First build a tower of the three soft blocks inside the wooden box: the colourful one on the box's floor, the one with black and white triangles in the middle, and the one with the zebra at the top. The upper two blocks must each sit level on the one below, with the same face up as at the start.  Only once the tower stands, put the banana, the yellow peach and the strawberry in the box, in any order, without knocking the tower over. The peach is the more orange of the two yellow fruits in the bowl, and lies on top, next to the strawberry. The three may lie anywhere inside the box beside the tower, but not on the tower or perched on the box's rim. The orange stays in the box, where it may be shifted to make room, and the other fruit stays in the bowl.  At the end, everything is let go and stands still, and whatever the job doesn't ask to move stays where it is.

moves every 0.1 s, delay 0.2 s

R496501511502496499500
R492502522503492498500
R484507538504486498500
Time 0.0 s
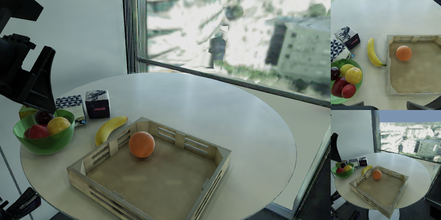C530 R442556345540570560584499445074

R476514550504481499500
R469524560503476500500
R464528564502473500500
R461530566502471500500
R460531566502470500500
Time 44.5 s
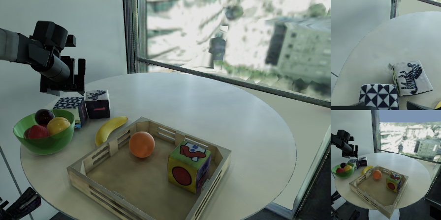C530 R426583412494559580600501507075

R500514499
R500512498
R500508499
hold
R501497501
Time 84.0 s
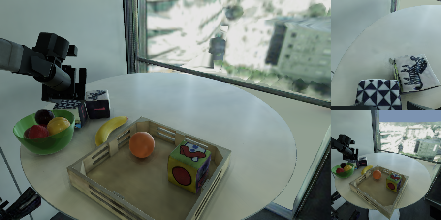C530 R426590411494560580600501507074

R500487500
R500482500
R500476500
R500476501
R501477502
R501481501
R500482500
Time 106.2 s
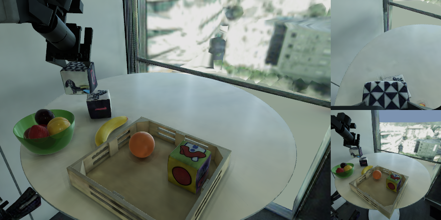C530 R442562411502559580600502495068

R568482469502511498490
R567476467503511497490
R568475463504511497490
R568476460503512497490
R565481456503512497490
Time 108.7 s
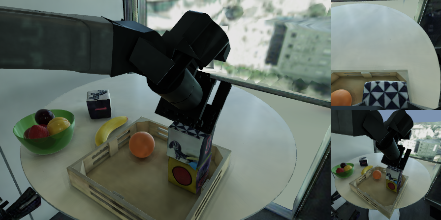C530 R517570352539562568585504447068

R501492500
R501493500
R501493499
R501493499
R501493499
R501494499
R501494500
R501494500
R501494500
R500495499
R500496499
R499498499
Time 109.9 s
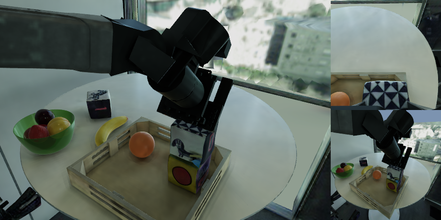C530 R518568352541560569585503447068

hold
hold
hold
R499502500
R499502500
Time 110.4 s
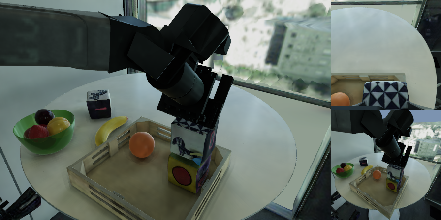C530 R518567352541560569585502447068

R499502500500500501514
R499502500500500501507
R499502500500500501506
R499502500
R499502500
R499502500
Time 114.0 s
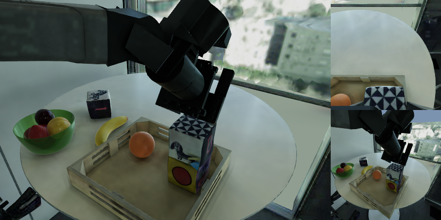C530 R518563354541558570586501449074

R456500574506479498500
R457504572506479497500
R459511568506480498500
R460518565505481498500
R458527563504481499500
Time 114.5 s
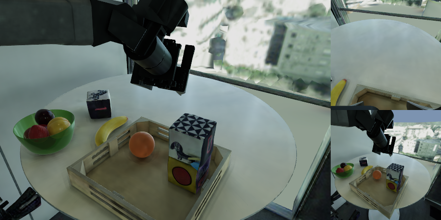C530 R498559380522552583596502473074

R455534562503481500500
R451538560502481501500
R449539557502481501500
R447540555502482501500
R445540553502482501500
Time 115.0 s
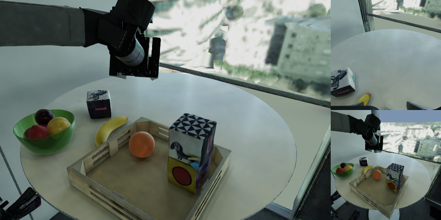C530 R478563403502546589600501497074

R445541551502483501500
R446543549502484501500
R452543542502487501500
R457543536502489501500
R467540528501493501500
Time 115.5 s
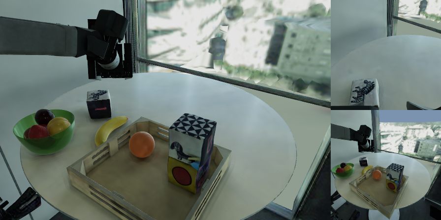C530 R455573421482543588598501519074

R474539522500495501500
R481538515498497502500
R486538510497498503500
R492533506497500503500
R496530504497500503500
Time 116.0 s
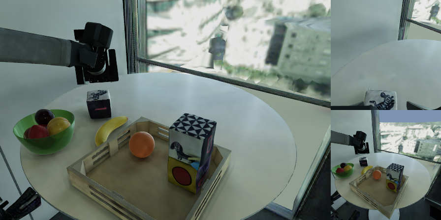C530 R444579429475541588596500527074

R498527503497501502500
R498525503497501502500
R498526503497500502500
R498526503496500502500
R498524502496500502500
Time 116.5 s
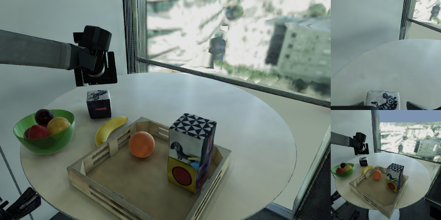C530 R443580429475541588596500527074

R498517501497500502500
R499506501
R500497501
R501494500
R501494500
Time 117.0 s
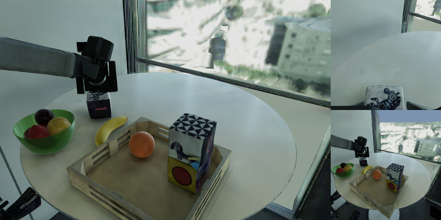C530 R442588429474544586596504527074

R501495500
R501495500
R501495500
R501495500
R501495500
R501495500
R501495500
R501496500
R501496500
R501496500
R501496501
R501496500
R501496500
R500498501
R499501502
R499502502
R498503502
R498505501
R497506500
R497506500
R497507499
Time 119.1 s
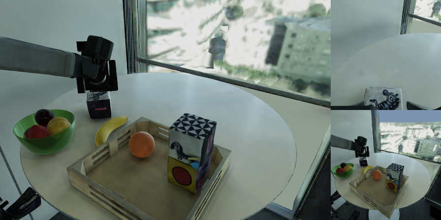C530 R443587430474542587596502527074

R496507499
R496507499
R496507499
R497505500
R498503500
R499502500
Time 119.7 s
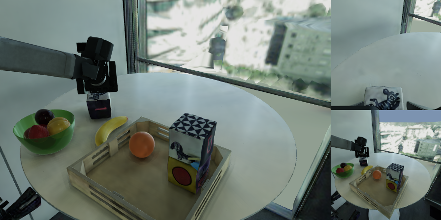C530 R442588430474543587596503527074

hold
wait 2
R500505500
R500508500
R500509500
R500509500
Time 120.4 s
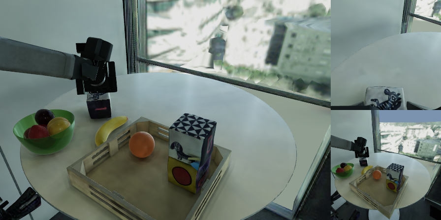C530 R442589430474543587596503527074

R500509500
R500509500
R500510500
R500509501
R500509500
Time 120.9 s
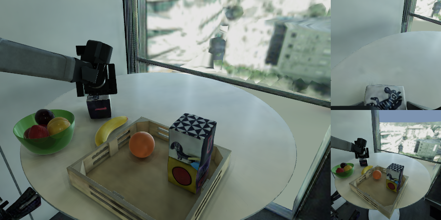C530 R442590430474542587596502527074

R500510500
R500510500
R500509500
R500509500
R500509500
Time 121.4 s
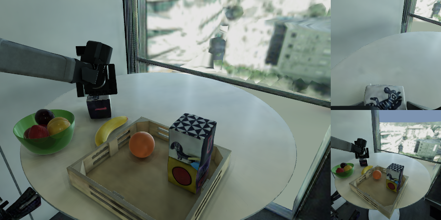C530 R442590430474542587596502527074

R500509500
R500509500
R500508500
R500508500
R500506500
R500503500
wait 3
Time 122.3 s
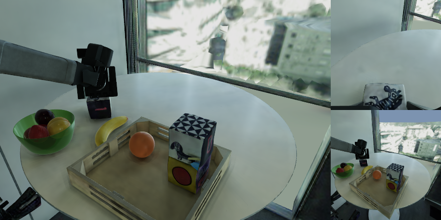C530 R442592430474543587596503527074

hold
hold
hold
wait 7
R500499500500500499480
R500499500500500499480
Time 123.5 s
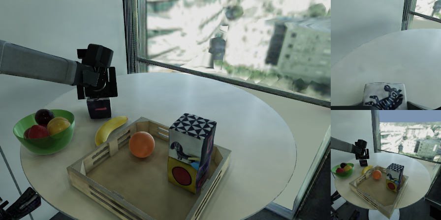C530 R442593430474543586596503527074

R500499500500500499488
R500499500500500500490
R500499500500500500490
R500499500500500500490
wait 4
R500480500502500499490
R500460500504500498490
R502437498505501498490
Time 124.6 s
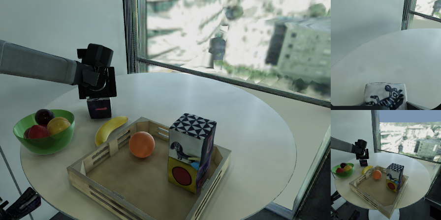C530 R442592429474544586596503527065

R504416496506501497490
R518400483507505497490
R531393471508509496490
R544406458506513497490
R558424450504517498490
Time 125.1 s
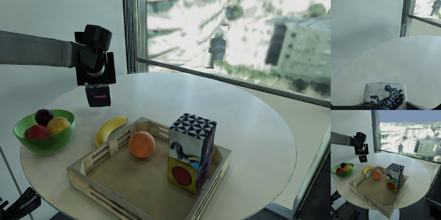C530 R443573429476542588597501526065

R563442446501519500490
R560454445500518502490
R553454445501517502490
R548449445503517502490
R547443443505518500490
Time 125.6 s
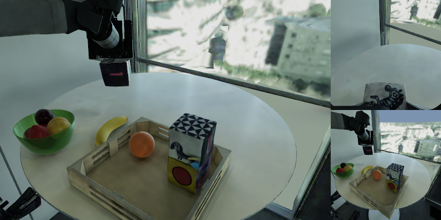C530 R468553411497540591600500504065

R548439441506518499490
R549446438506519498490
R551455436505520499490
R550472433502521500490
R550486432499521502490
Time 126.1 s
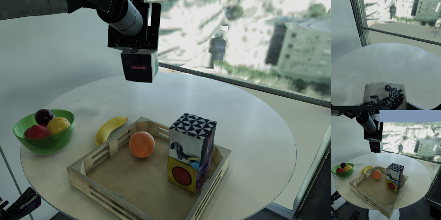C530 R489538390519537591598500480065

R548495432498519502490
R546499431498518503490
R540498436499515501490
R535498442500512499490
R523505457500507498490
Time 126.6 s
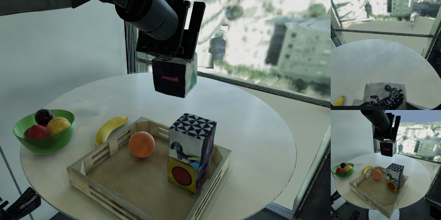C530 R511539365540541582589502455064

R513514470499504499490
R504518484499501500490
R501512492500499499490
R500498496501498496490
R501489498502498494490
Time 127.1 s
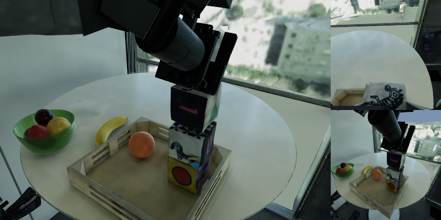C530 R518550352544548576585506447064

R500487499503498494490
R500487499503499495490
R499487498503499495490
R499486498502499495490
R498486498502499496490
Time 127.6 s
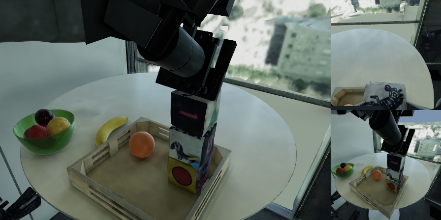C530 R518550353544547576585505448064

R499487499502499496490
R499490499502499497490
R500496498
R501501498
R502505498
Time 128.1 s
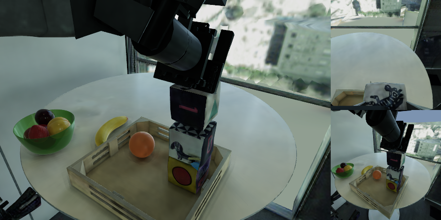C530 R517546353545543579586502449064

R501505498
R501504499
R500505500
R500504500
R500504500
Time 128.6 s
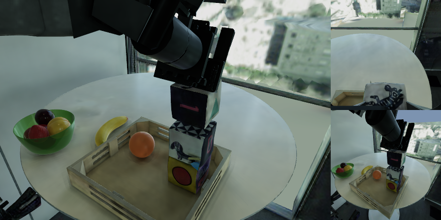C530 R518546353545543578586502449064

R500504500
R500504500
R500504500
R500504500
R500504500
R500504500
R500504500
R500503500
R500503500499500501514
R500503500499500501511
R501502500499500501509
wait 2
R502499501
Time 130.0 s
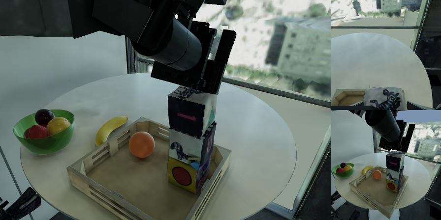C530 R517547352545544578586503449074

R502497500
R501496500
R501497500
hold
hold
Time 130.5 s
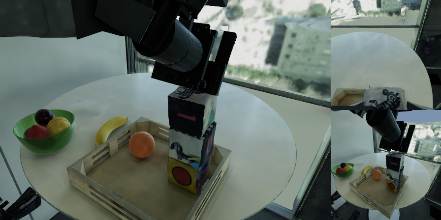C530 R517547352544544578586503449074

hold
R494479499502501497490
R488459498503501494490
R474444502504500492500
R460432505505500490500
R449440511505500492500
R442457518505499494500
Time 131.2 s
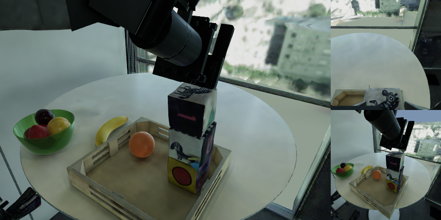C530 R516540351547542577585500448063

R444489523502499501500
R453514523500500505500
R461532525496502508500
R462539525494502509500
R461543528492502508500
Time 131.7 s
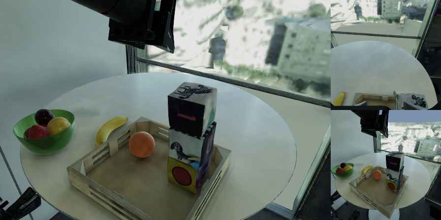C530 R495534360545541579587498451063

R460546530490501508500
R460551531488500508500
R462556531487500508500
R462569530483500510500
R462580529481501512500
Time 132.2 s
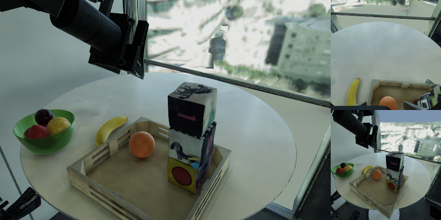C530 R479551374539555574589499454063

R461580528480501512500
R460575526481500512500
R463562524484501509500
R468548524489501507500
R475534521494502504500
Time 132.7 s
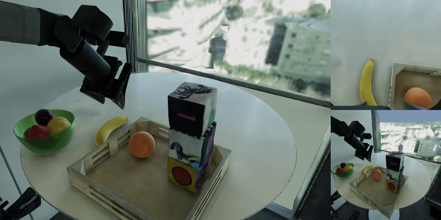C530 R463582386526577558591500459063

R480526519497502503500
R485518514498502502500
R489513512
R492506509
R495502507
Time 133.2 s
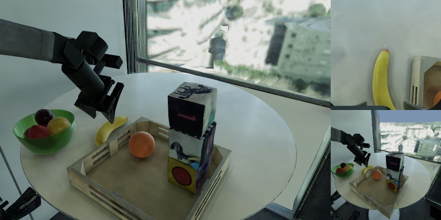C530 R455594391523583550591500459063

R496500507
R496500506
R496500506
R496500506
R496501505
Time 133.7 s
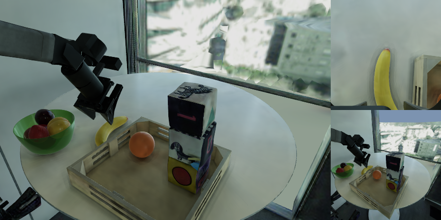C530 R455594391523583550591500458063

R497501503
R498502501
R499503499
R499503498
R499503498
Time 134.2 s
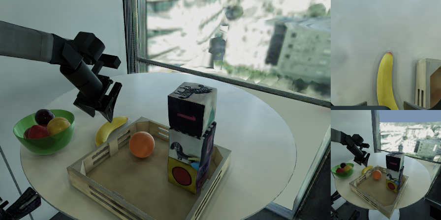C530 R454593393524582552591501458063

R499503498
R499503498
R499503498
R499503498
R500502498
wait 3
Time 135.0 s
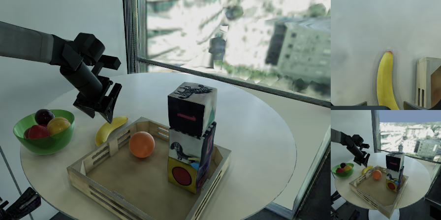C530 R454594393524582552591501458063

R505490514511504494500
R510480528522507489500
R510493530522509489500
R511495532521509489500
R515495533517507491500
R517504530511505494500
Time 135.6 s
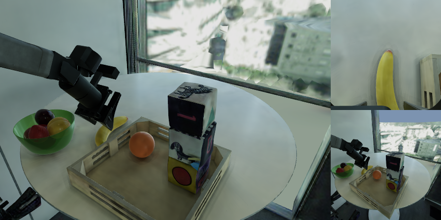C530 R454602396531576557588500453063

R517512525507504497500
R515516521503503499500
R512508517503502499500
R512496517505501498500
R510497511504501498500
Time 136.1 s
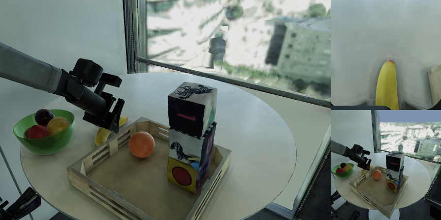C530 R457609403535572560586500450063

R508495508503501498500
R507495507
R506495506
R507495506
R507495506
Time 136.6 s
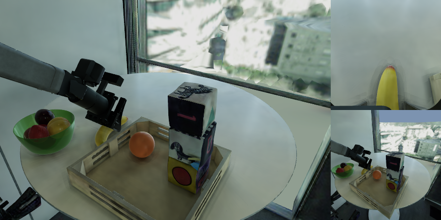C530 R458610405536571561586500450063

R506496505
R503496503
R502496502
R501496502
R502496502
